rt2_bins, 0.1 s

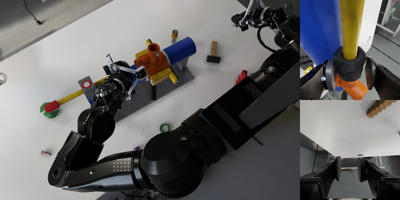R 313 -470 156, 76 -11 -64, 15 99 1, 35. L 339 64 218, 57 -57 -59, 70 -5 72, 43. Camera -6 206 852, 30 -21 -93, -58 -82 0

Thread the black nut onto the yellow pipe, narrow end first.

0 128 128 128 128 128 128 149 128 128 128 128 128 128 167
